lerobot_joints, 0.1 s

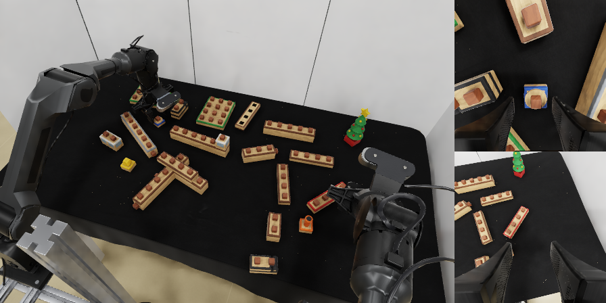R joints -7 48 -32 -1 36 1, 234 -345 224, 66 -10 -75, -16 -99 -1, 47. L joints -7 139 -115 0 67 110, 485 256 32, 1 -1 -100, -90 43 -1, 48. Camera -133 -193 736, 60 20 -77, 32 -95 0
{"right_j1.pos": -7.2, "right_j2.pos": 48.1, "right_j3.pos": -31.6, "right_j4.pos": -1.2, "right_j5.pos": 35.8, "right_j6.pos": 1.4, "right_grip.pos": 47, "left_j1.pos": -7.1, "left_j2.pos": 139.1, "left_j3.pos": -114.8, "left_j4.pos": 0.0, "left_j5.pos": 67.2, "left_j6.pos": 109.7, "left_grip.pos": 47}

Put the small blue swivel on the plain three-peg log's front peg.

{"right_j1.pos": -7.2, "right_j2.pos": 48.1, "right_j3.pos": -31.6, "right_j4.pos": -1.2, "right_j5.pos": 35.8, "right_j6.pos": 1.4, "right_grip.pos": 47, "left_j1.pos": -7.1, "left_j2.pos": 139.9, "left_j3.pos": -113.6, "left_j4.pos": 0.0, "left_j5.pos": 65.8, "left_j6.pos": 109.0, "left_grip.pos": 47}
